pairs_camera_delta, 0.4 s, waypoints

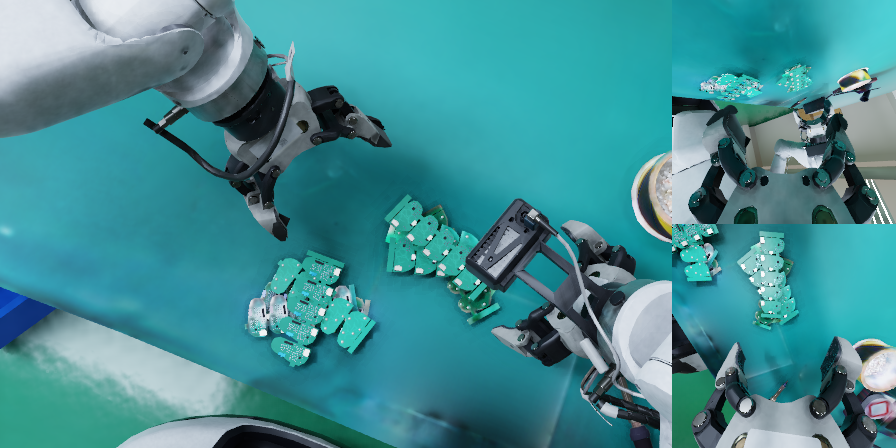R 183 57 860, -33 -15 93, 64 -76 10, 109. L -3 -36 838, 52 49 70, 77 -62 -15, 109. Camera 921, 0 -18 -98

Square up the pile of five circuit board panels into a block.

R: position x=-20 y=+0 z=+24 rotation rx=-3.4 ry=+0.2 rz=-9.1 grip=-1 | L: position x=+60 y=+34 z=+60 rotation rx=-1.8 ry=-25.1 rz=-20.2 grip=-1
